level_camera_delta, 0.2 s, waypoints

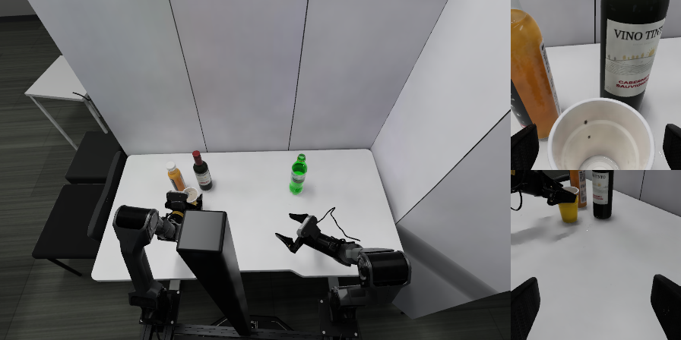R 87 930 404, -78 31 55, 58 1 81, 83. L -294 1005 573, 11 42 90, 99 0 -12, 91. Camera 1096, -2 82 57, 100 2 0

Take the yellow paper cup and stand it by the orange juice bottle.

R500500500500500500502 L499489495500500500501
